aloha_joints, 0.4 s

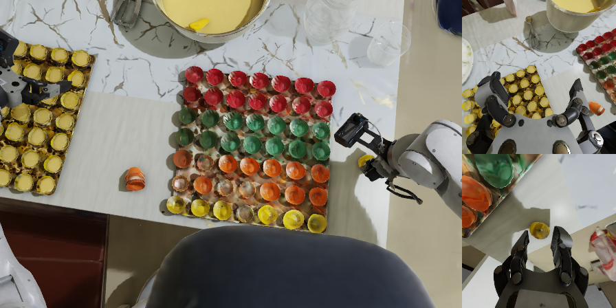R joints -12 -32 -6 -97 -21 -11 59, 402 -255 32, 10 14 -98, 83 -55 0, 46. L joints 81 -65 -124 -99 42 -47 -66, 459 441 195, 76 -32 -56, -40 -92 -1, 121. Camera 184 29 980, 19 3 -98, 15 -99 0
[1.409, -1.135, -2.158, -1.726, 0.729, -0.813, -1.160, 1.00, -0.206, -0.551, -0.110, -1.695, -0.361, -0.198, 1.026, 0.39]

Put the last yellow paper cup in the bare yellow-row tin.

[1.409, -1.135, -2.158, -1.726, 0.729, -0.813, -1.160, 1.00, -0.217, -0.561, -0.115, -1.684, -0.370, -0.194, 1.013, 0.34]
